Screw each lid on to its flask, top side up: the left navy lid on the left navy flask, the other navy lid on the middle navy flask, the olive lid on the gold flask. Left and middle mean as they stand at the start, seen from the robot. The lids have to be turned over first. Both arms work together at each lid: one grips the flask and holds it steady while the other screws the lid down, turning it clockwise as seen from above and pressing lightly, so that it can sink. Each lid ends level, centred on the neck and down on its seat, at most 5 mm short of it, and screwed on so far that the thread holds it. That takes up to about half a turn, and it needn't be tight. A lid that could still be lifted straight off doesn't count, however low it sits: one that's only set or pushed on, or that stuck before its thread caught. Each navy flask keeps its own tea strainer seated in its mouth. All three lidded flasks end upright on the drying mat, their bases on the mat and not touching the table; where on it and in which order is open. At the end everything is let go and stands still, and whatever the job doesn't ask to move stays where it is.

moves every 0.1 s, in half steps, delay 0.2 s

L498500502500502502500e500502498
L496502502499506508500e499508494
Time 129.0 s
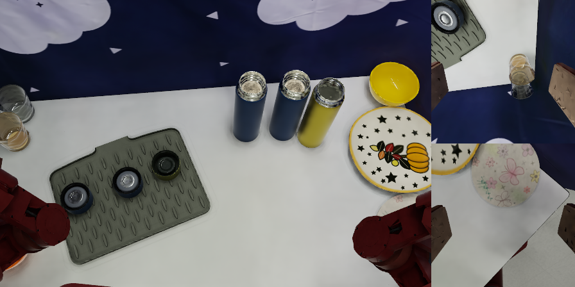C565 R604684304503600501566499425074e563667284 L395684323501595530400499509074e434672290

L495502509497512516500e499514488
L493502517496518524500e501518484
L492502523495522533500e500524478
L495500531496528541500e498528474
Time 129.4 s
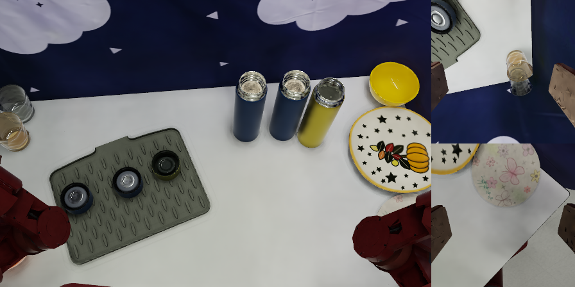C565 R604684304503600501566499425074e563667284 L394683326494595531402488517074e434674288

L501498536494534545500e497532468
L510500539492538549500e495534466
L520500546493542555500e494536460
L532502547493546557500e492538457
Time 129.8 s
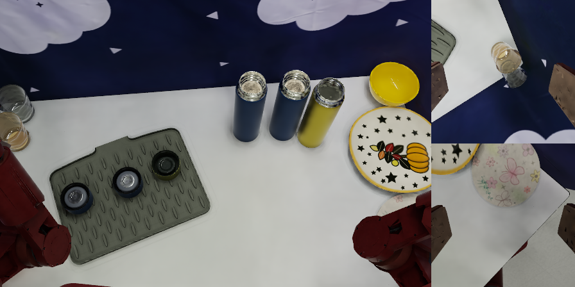C565 R604684304503600501566499425074e563667284 L394682334470589533419458541074e433680282

L549508548491550559500e490538455
L565516548490554561500e488538453
L580522545490556563500e486536451
L596532535490558563500e485536449
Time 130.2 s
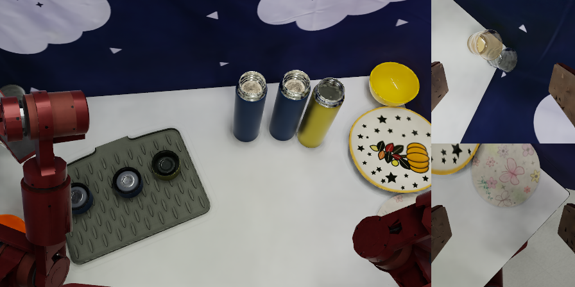C565 R604684304503600501566499425074e563667284 L405683346448572546466433566074e431688273

L609544526490560561500e483534447
L616558514489558559500e481532447
L620568499489558559500e479528450
L621578485489558557500e479526450
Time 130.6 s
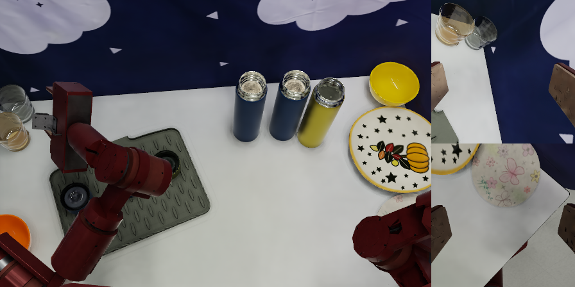C565 R604684304503600501566499425074e563667284 L428691353444549567530437572074e427695263

L618586471489556553500e480522452
L609588460490554549500e480520456
L598590451490550545500e480516458
L587588446492544541500e485512463
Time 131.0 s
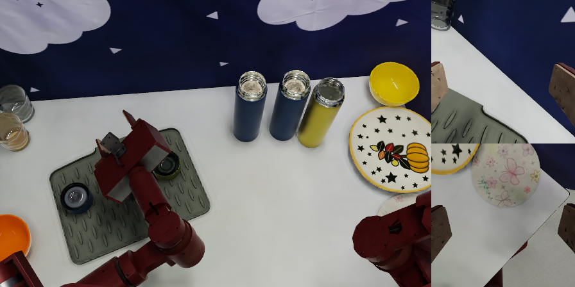C565 R604684304503600501566499425074e563667284 L451706349458536583574460554074e424699254

L573582445493540535500e485510469
L559572446495534531500e486508473
L544558454496526524500e490506477
L531542463495520516500e492504483
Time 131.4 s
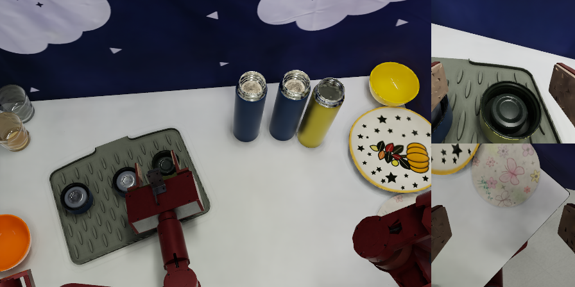C565 R604684304503600501566499425074e563667284 L471726338479531593596490525074e420702247

L516526476497510510500e495502490
L503510490e500500496
L500502496
L500502496
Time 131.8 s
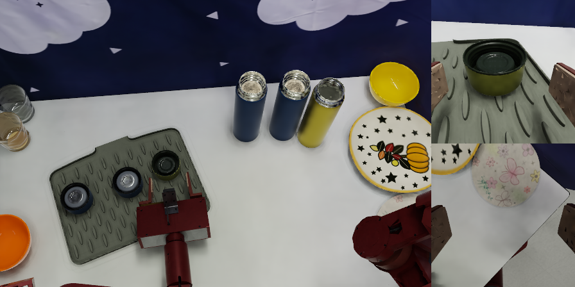C565 R604684304503600501566499425074e563667284 L475732333485531594599499516074e418703244

L498502496
L498502496
L498502496
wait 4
R500502502e500502500
R503504506502492498500e500504498
R507510513502484496500e501508494
R510516521502480496500e503512492
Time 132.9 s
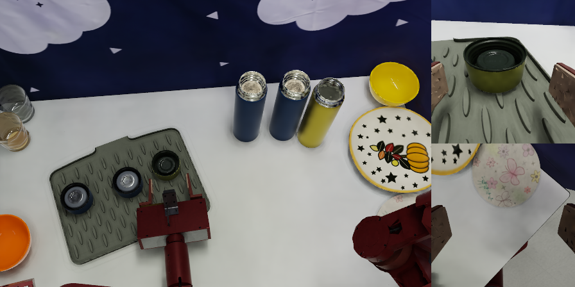C565 R604684304503600501566499425074e563667284 L475732333485531594599499516074e418703244

R511522527504472496500e503516490
R511528533505466493500e503520486
R508532541507462493500e502524482
R502536548508458495500e504526480
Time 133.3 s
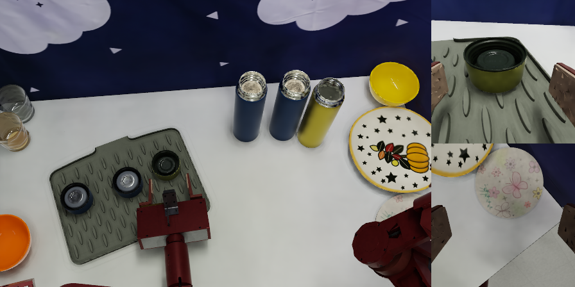C565 R606688309506600505579498439074e563670282 L475732333485531594599499516074e418703244

R499540552510454495500e504528478
R491544557514450495500e504530474
R481546560516448497500e505532469
R471548561516448501500e505530469
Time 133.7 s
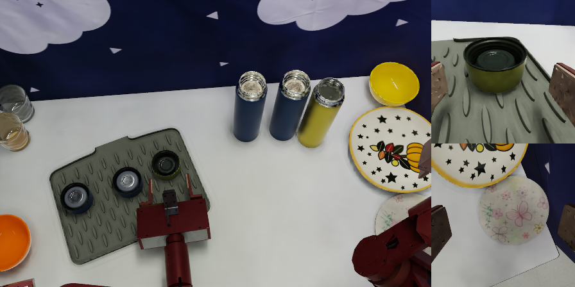C565 R606697322507598517597497474074e564676276 L475732333485531594599499516074e418703244

R461550562518448502500e505530467
R453550558520448504500e507532463
R445548555523450506500e507532461
R436544552527454510500e504530459
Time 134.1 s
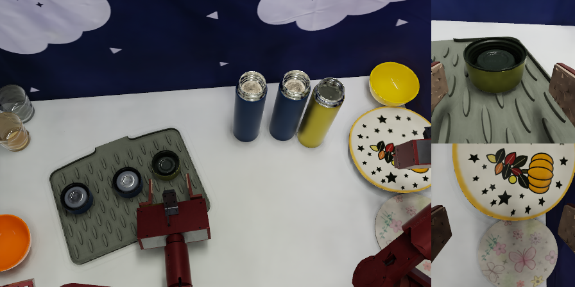C565 R599706334498595530600499510075e565682270 L475732333485531594599499516074e418703244

R430540545529456511500e504530457
R427534537529460513500e506530457
R428526531530466517500e506526457
R432520526530472519500e506524457
